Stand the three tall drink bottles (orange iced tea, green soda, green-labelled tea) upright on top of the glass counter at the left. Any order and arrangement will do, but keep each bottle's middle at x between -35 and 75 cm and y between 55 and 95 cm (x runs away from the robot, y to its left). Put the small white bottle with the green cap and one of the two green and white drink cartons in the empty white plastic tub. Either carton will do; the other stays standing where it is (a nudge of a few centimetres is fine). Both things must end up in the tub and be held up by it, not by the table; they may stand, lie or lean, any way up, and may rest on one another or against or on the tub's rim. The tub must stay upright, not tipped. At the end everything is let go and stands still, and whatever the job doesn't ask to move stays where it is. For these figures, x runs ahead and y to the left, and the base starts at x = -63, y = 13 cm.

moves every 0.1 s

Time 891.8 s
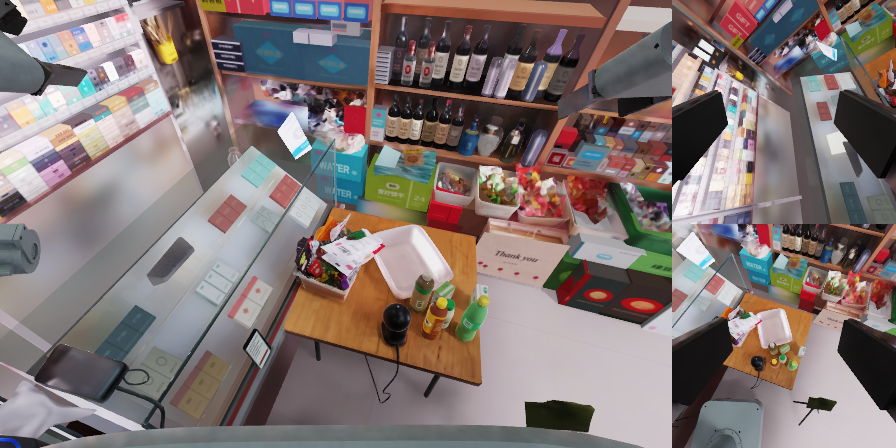C545 R600557375498571570600498505088e661563311 L394538380496545589571564471088e363581319 E500543

B519495518
B518495518
B518495517
B518495518
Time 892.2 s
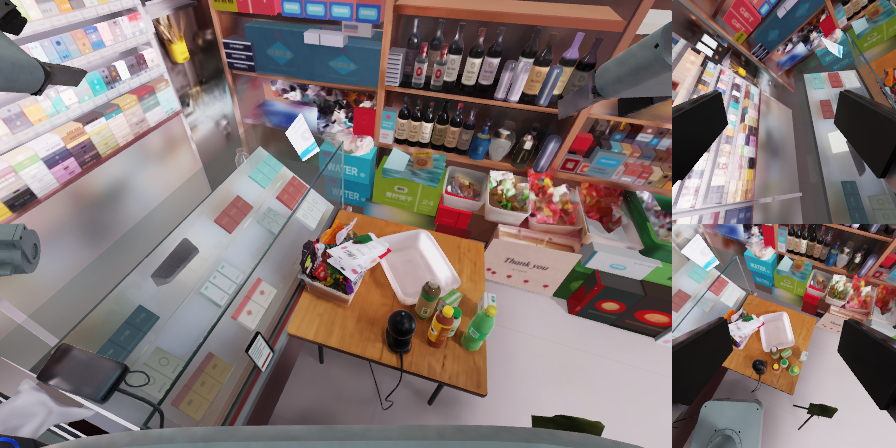C545 R603557367499571570600498503088e664564303 L397539375497545589570564470088e365582315 E500543

B519496518
B519496518
B519496518
B519496518
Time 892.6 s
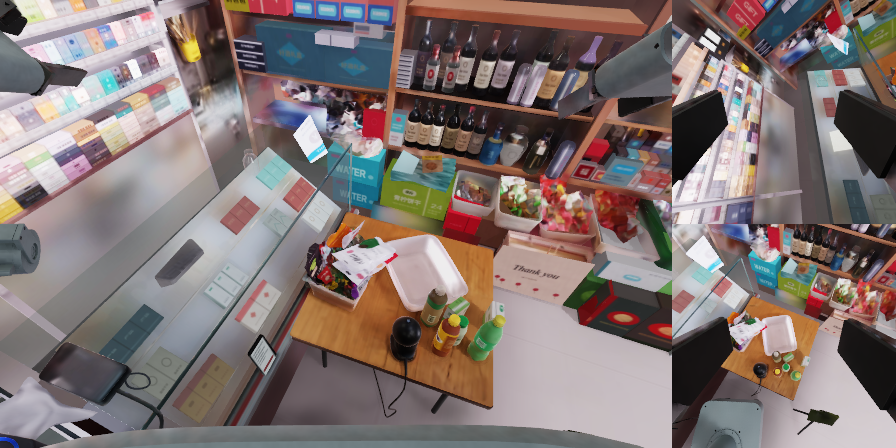C545 R600558373499571570600498503088e660564308 L394539381497545589570564470088e362583321 E500543

B519496518
B519496518
B519495518
B519495518
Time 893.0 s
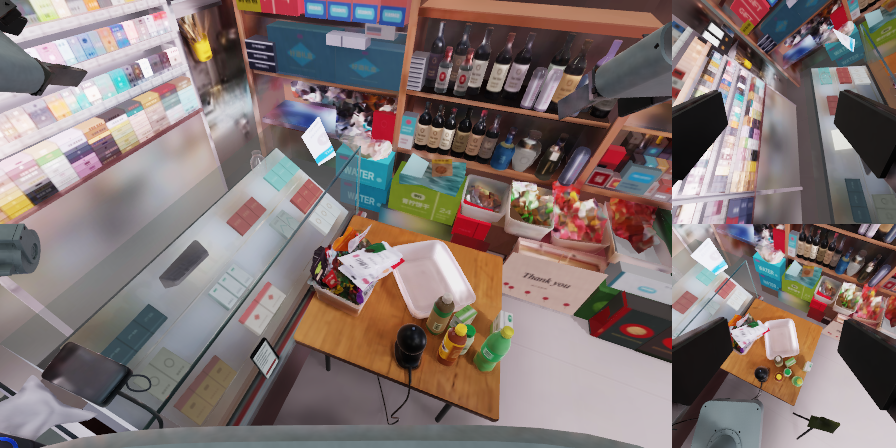C545 R600556371499571570600498504088e661562306 L394537378497545589571564470088e362580317 E500543

B519495518
B519495518
B519496518
B519496518
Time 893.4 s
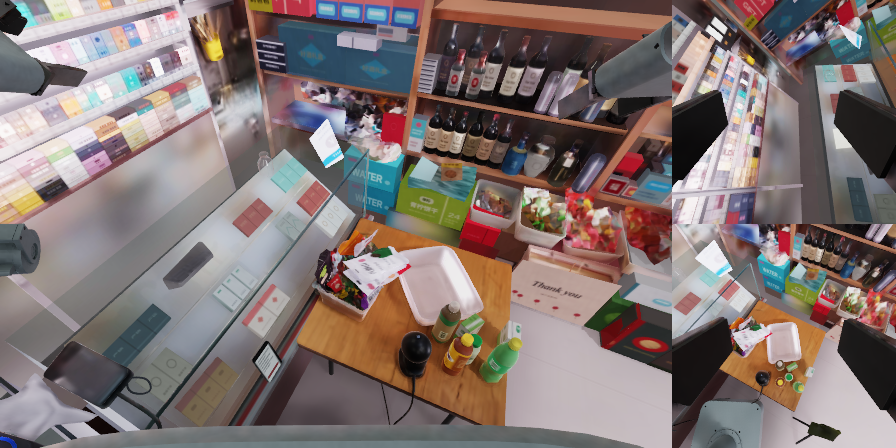C544 R598557368499571570600498503088e658563303 L392538376497545589570564470088e360581316 E500543

B519496517
B519496518
B519495518
B519495518
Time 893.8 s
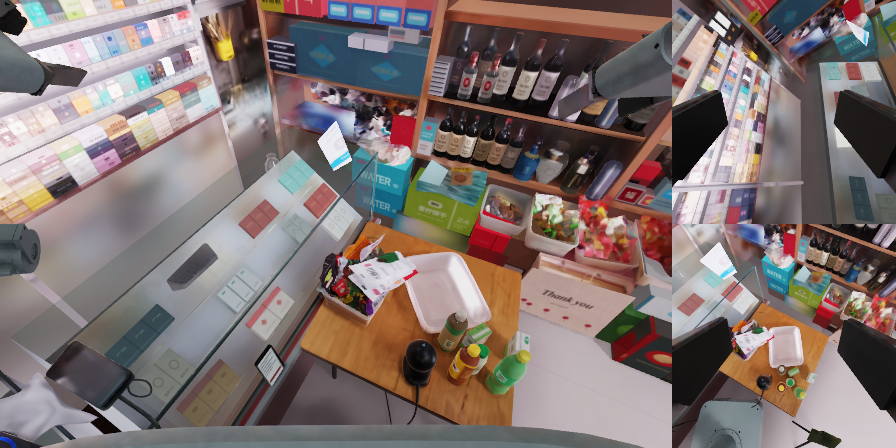C545 R599556373498571570600498504088e660562309 L393537379497545589571564470088e362581319 E500543

B519495518
B519496518
B519496518
B519496518
